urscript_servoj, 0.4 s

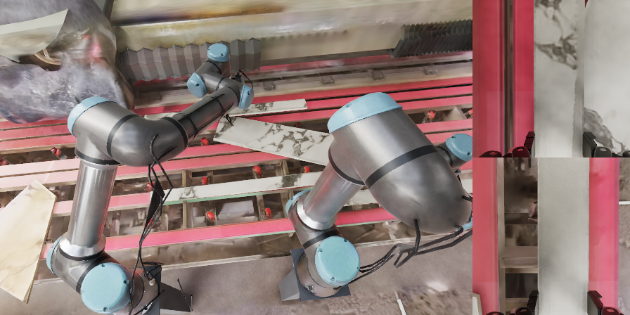R joints 14 -86 131 -135 -90 -166, 227 -671 59, 0 -1 -100, -100 0 0, 51. L joints 53 -46 69 -113 -90 -127, 683 -49 62, 0 0 -100, -100 0 0, 50. Camera -105 -40 1002, 50 -3 -86, -11 -99 -2
servoj([0.2406, -1.5011, 2.2809, -2.3537, -1.5721, -2.8978]) # right
rq_move(108) # right
servoj([0.9208, -0.8010, 1.2007, -1.9739, -1.5728, -2.2181]) # left
rq_move(109) # left

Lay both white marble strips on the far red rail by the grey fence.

rq_move(227) # right
servoj([1.0078, -0.6481, 1.0051, -1.9302, -1.5735, -2.1310]) # left
rq_move(224) # left
